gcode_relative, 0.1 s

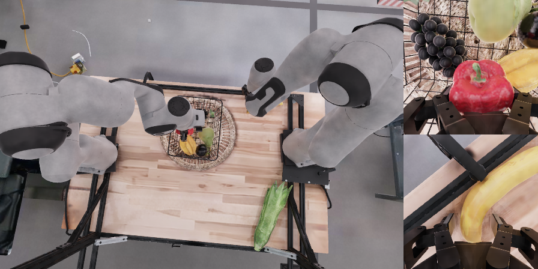R 238 -267 25, -9 -8 -99, -69 -72 11, 52. L 99 69 91, 1 1 -100, -100 1 -1, 58. Camera -143 2 1130, 20 -1 -98, -4 -100 0

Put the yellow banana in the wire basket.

T1 G91 G1 X0.0 Y0.0 Z0.0 A-0.2 B0.0 C0.0 S11.7
T2 G91 G1 X0.0 Y0.0 Z0.0 A-0.1 B0.1 C0.0 S72.3
